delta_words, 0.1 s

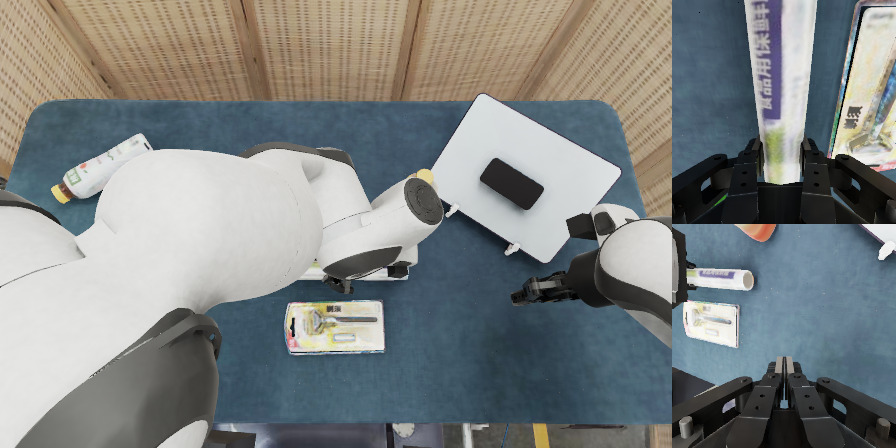R 301 676 159, -44 90 0, 89 44 8, 1. L -7 813 247, -38 92 0, 0 0 -100, 28. Camera 855, 1 92 39, 100 -1 0

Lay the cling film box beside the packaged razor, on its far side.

R right 0 close 1 L right 4 down 10 away 3 tipaway 0 open 38
